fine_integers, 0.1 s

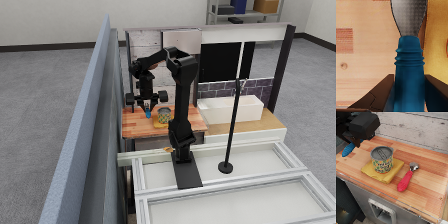R 260 112 89, 16 -1 -99, -1 -100 0, 17. Camera -715 174 677, 84 -14 -52, -16 -99 0
25966,11181,8907,31274,-127,2459,1654

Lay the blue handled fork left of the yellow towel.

25662,11960,8794,31466,-180,2451,0
